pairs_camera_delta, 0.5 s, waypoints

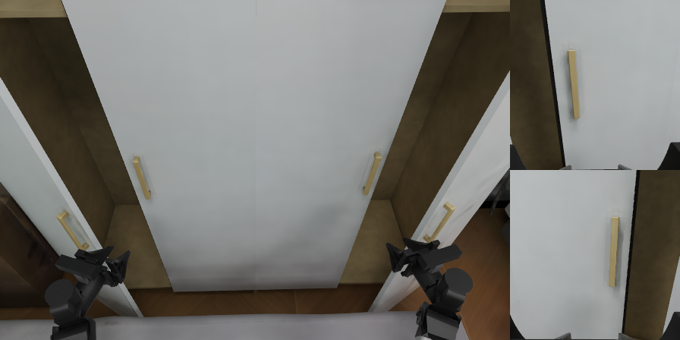R 381 200 1006, -31 -72 62, 95 -24 19, 48. L -359 218 993, 30 -73 62, 95 24 -18, 48. Camera 1279, 0 -66 -75

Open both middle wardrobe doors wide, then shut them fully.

R: position x=-28 y=-76 z=+89 rotation rx=-2.2 ry=+12.7 rz=+15.8 grip=-1 | L: position x=+23 y=-79 z=+93 rotation rx=-1.9 ry=-13.4 rz=-16.5 grip=-1
